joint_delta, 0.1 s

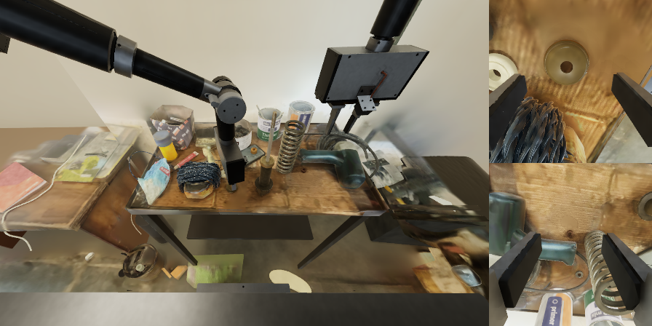R joints 38 67 -10 -84 124 100 -123, 475 -229 257, -1 -1 -100, -8 100 -1, 39. L joints -43 96 32 -95 -138 60 -2, 472 41 55, -1 0 -100, -95 -32 1, 57. Torso joints 552. Base. Head 0 48. Camera 144 -2 496, 67 0 -74, 0 -100 0

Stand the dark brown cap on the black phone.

R500500500500500500500499 L507506508495511482500501 B500500500 E500500
